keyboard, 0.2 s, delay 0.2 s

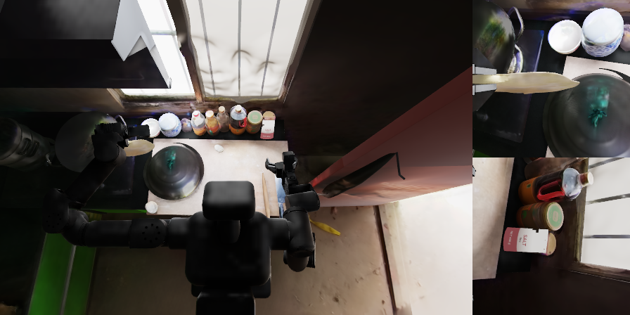R 209 1143 360, -11 58 81, 99 0 14, 107. L -491 1035 393, -19 97 16, 17 20 -96, 10. Camera 1403, 0 95 30, 100 0 0

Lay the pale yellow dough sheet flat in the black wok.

L> a20 r2 w1 q3 x1
